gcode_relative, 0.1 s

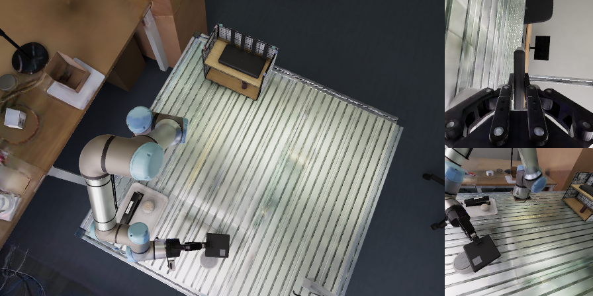R 486 -338 109, 85 50 -19, 16 9 98, 17. Camera 504 -239 1419, -11 23 -97, 90 44 0

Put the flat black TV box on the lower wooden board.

G91 G1 X3.0 Y29.0 Z-1.9 A-0.1 B0.5 C3.8 S0.0
